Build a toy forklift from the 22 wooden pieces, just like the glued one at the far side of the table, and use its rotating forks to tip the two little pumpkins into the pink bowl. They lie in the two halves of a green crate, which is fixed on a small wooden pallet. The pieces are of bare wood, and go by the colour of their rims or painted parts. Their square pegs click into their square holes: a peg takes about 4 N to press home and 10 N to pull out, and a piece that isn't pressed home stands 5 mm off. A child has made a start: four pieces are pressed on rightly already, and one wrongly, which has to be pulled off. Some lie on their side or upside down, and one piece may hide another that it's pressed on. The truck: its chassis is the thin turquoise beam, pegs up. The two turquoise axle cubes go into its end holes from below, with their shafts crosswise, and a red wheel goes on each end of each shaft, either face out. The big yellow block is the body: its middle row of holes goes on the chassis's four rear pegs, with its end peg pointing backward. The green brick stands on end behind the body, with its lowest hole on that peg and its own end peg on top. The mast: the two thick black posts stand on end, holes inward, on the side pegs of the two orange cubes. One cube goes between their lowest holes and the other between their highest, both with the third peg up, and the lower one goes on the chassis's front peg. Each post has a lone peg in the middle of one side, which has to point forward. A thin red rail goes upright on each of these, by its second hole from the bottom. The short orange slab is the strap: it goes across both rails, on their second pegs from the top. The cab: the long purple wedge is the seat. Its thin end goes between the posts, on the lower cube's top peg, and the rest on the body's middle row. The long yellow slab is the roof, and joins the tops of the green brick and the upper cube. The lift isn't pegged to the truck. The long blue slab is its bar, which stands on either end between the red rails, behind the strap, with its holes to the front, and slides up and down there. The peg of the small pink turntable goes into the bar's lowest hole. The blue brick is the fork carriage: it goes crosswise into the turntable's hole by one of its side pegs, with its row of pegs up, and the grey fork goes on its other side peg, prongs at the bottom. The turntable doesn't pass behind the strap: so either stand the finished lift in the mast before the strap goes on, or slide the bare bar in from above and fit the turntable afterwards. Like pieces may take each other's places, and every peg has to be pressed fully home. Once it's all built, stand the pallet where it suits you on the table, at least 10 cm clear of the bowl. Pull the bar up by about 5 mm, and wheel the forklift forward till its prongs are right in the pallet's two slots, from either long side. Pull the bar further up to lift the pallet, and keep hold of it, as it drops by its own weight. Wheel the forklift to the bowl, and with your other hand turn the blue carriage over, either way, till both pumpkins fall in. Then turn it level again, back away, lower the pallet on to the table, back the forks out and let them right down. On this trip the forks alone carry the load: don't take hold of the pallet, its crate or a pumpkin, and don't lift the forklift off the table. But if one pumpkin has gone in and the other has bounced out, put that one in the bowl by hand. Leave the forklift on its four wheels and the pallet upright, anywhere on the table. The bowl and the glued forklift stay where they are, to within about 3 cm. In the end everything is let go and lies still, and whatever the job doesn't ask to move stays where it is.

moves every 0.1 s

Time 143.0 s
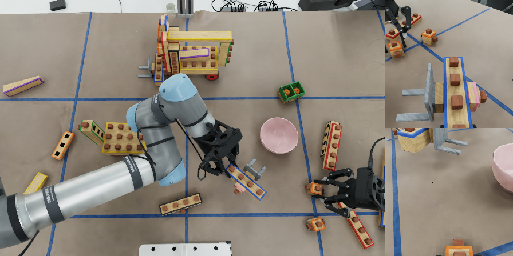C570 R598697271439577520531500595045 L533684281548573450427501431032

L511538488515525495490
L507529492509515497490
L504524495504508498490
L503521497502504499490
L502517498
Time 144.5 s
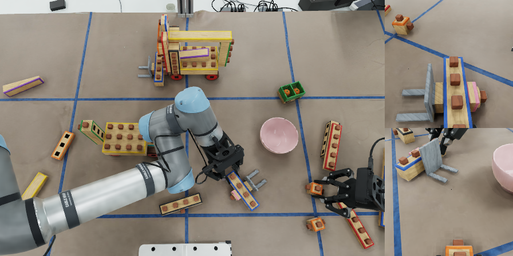C570 R598697271439577520530500595045 L535697279542576450417510446032

hold
hold
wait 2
R500500500500500500460 L500500500500500500514
R500500500500500500460 L500500501500500500514
R500500500500500500460 L500500501500500500514
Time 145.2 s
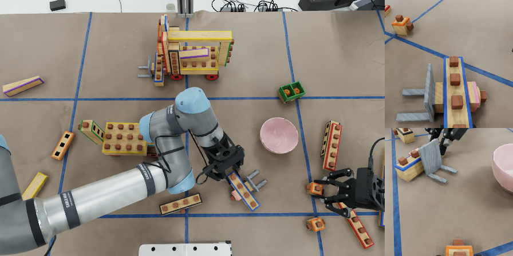C570 R598697271439577520530500595045 L535697279542576450417510446032

L500500501500500500514
R500500500500500500467 L498497502500500500513
R500500500500500500469 L497494504
R500500500500500500469 L490483511
R500500500500500500469 L483472517
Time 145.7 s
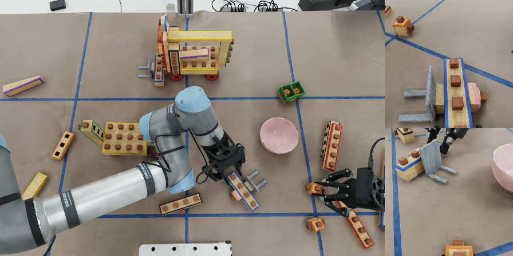C570 R598697271439577520530500595032 L535696279542576450416510446046

L471470513506500502500
L463470507511500503500
L446473491520501507500
L432476478527502511500
L418477464533506517536
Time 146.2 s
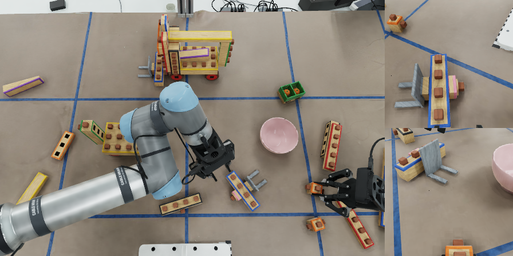C570 R598697271439577520530500595032 L525688281539582459416513447046

L407477455537509523536
L405477453536513526536
L405477454534516529536
L420479462527516526525
L436483470521515522511
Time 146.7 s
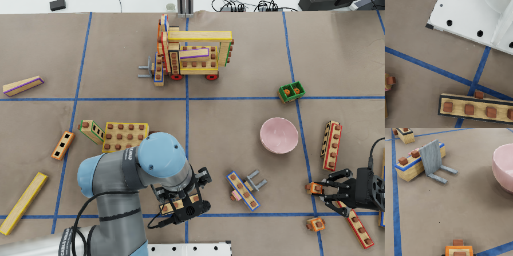C570 R598697271439577520530500595032 L498682266511599491407507463082

L456488481513511515500
L473492489508507509500
L485496494504504505500
L492498497502502502500
L495499499
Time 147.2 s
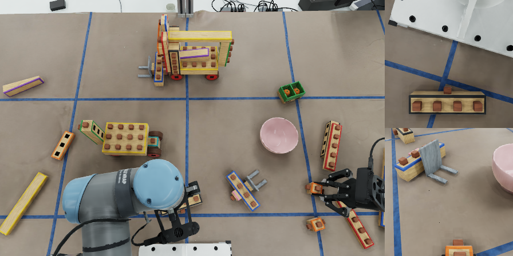C570 R598697271439577520530500595032 L489680262500600499404500470082

L497499499
L498500500
hold
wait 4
L501506498
L502513496
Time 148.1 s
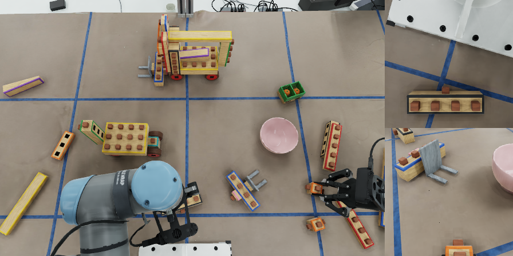C570 R598697271439577520530500595032 L489680262500600500404500471082

L503525492
L504536488500499501500
L503537489
L502535492
L501530495
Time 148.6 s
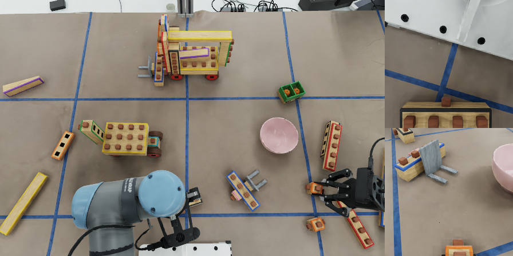C570 R598697271439577520530500595032 L490689260500600500405500470082

L500526497
L499519498
L499514499
L499509499
L499505500
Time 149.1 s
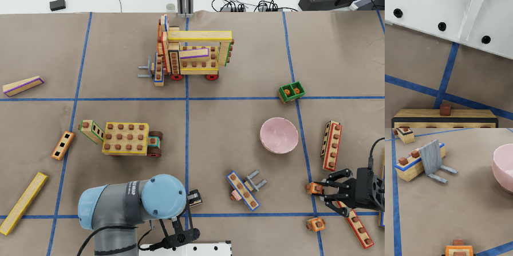C570 R598697271439577520530500595032 L490694259500600500405500470082

L500503500
L500502500
hold
hold
hold
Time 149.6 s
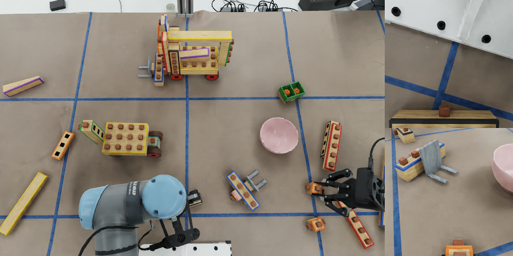C570 R598697271439577520530500595032 L490695259499600500405499470082

hold
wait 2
R500496500 L500499500500500499460
R500491500 L500499500500500499460
R498478501 L500499500500500499460
R496466501
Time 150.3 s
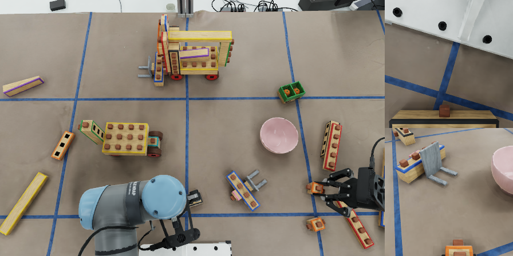C570 R597695272439577520531500595032 L490694259500600500405500470078

R485461506500497502490 L499496500500500500460
R474460511500495504490 L499493500500500500460
R454459520501491508490 L499480500499499500460
R437459528501487511490 L499468501499498500490
R420457535501484514490 L502461505494490499490
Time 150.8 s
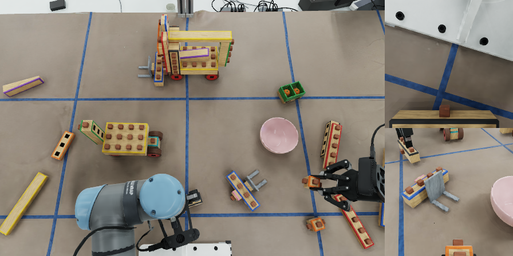C570 R588683276434573516524502597032 L490691259500600499405500469078

R411455539501483515490 L505458510489482497490
R406454541501482516490 L510456517480467495490
R404453543501481516490 L514454524472455493490
R402452543501481516490 L518451530465444491490
R402451543502480516490 L521449535460437490490
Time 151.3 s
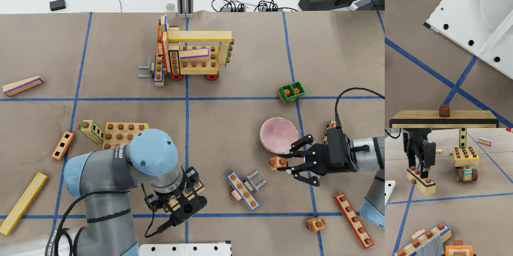C570 R560670287421561502506503600032 L493678264510597479422495438078

R402451543502481516490 L522446538458432489490
R402451543501481516490 L523444540456430489490
R409455540501482515490 L521445540456431489490
R433466530501487511490 L514457531465447492490
R439469527501488510490 L513459531466448492490
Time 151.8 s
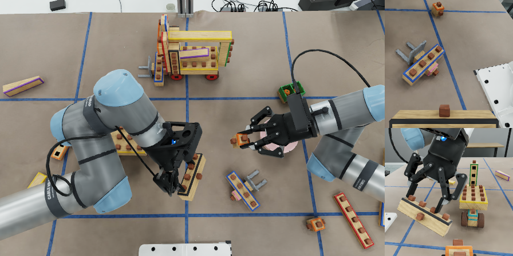C570 R534658298413549489488502599032 L500664274540583461469472409078

R459479518501492507490 L508468524472459494490
R468484514501494505490 L510467526471457493490
R480489509500496504490 L507473521476465494490
R483491507500497503490 L510469525473459493490
R489494505500498502490 L508475520478467494490
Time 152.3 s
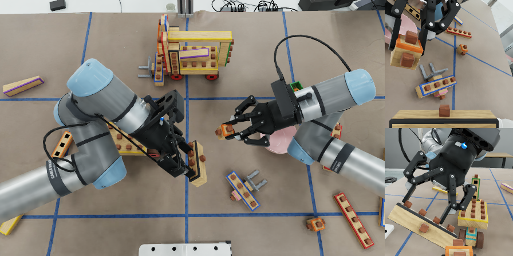C570 R524653303412543482481501598032 L504653282565566463509445417078

R492496504 L511469526473458493490
R495498502 L514463532468450492490
R497498501 L517456537463441490490
R498499501 L518451542459434489490
L518450540459434488490
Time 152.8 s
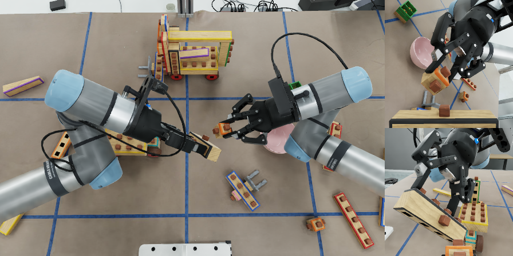C570 R522652303411543482480500598032 L508642292585551485540421453078

L517451539460436488490
L513460532467448489490
L510469526474459491490
L506480517483473494490
L503488511489483497490
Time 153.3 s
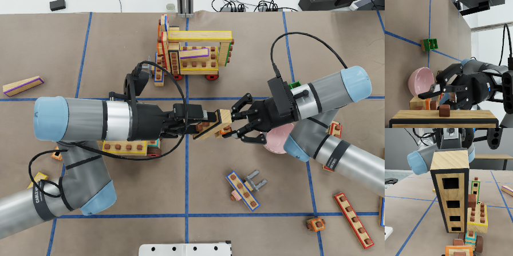C570 R522652304411542482480500598032 L512631301589542516542409503078

L502494506494491498490
L501497503497495499490
hold
hold
hold
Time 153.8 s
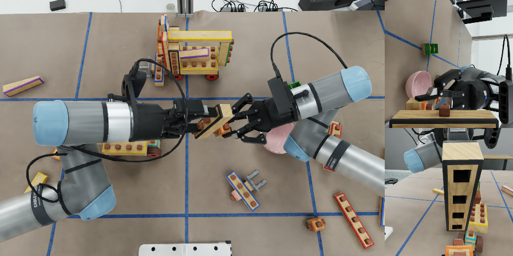C570 R522652304411542482480500598032 L513629302589542520541409509078

hold
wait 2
R497497499
R493495499
R491493499
R490493499
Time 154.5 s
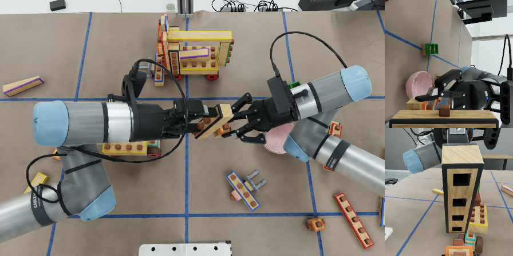C570 R521651304411543482480500598032 L513630302589542520541409509078

R491494499
R493496499
R495497499
R496498499
R497499499
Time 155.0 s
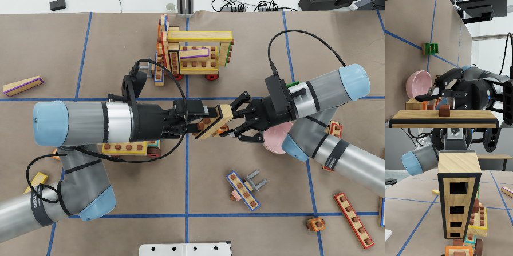C570 R520650304411543482480500598032 L513630302589542520541409509078

R498499499
R498499499
R498500499
hold
hold
hold
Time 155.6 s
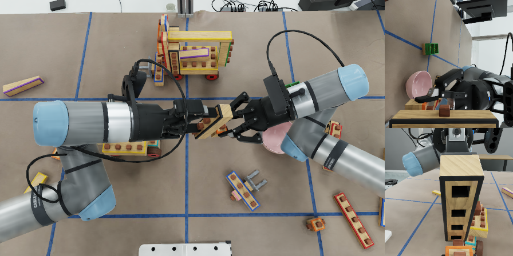C570 R519650303411542482480500598032 L513630302589542520541409509078

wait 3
R500500500500500501490
R499500500
hold
R498499499
R497499499
R497499499
